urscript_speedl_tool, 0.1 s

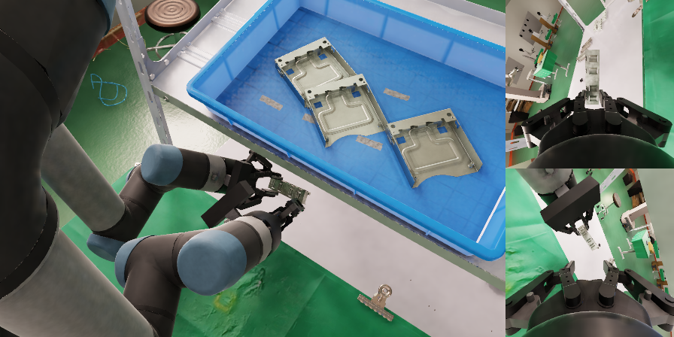R 54 687 387, 38 69 61, 70 -65 30, 59. L 45 784 533, 77 59 24, -29 66 -70, 28. Camera 846, 0 80 59, 100 0 0

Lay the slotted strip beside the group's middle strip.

speedl(in_tool([-0.012, -0.002, 0.028, -0.02, 0.09, -0.16]), a=5) # right
rq_move(78) # right
speedl(in_tool([0.018, 0.004, 0.004, -0.06, 0.09, 0.18]), a=5) # left
rq_move(254) # left
